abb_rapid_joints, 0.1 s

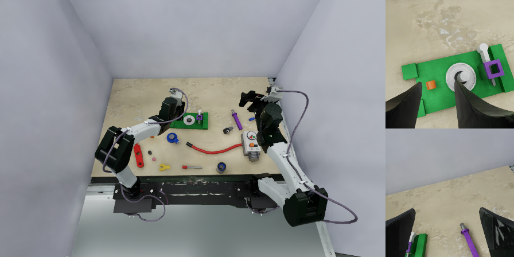R joints 10 55 41 14 10 16, 365 -268 308, 100 -2 -1, -2 -96 -28, 88. L joints -31 97 56 11 -10 -7, 414 83 123, 82 -29 -50, -32 -95 2, 44. Camera -163 8 966, 48 0 -88, -1 -100 -1
T_ROB_R: MoveAbsJ [10.0,55.3,41.2,14.2,10.4,15.8], vmax, fine, tool0;
T_ROB_R: g_MoveTo 87.8;
T_ROB_L: MoveAbsJ [-31.3,96.7,56.0,10.9,-10.5,-7.2], vmax, fine, tool0;
T_ROB_L: g_MoveTo 43.5;

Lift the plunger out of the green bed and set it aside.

T_ROB_L: MoveAbsJ [-35.5,101.6,58.2,16.4,-11.7,-6.5], vmax, fine, tool0;
T_ROB_L: g_MoveTo 43.4;
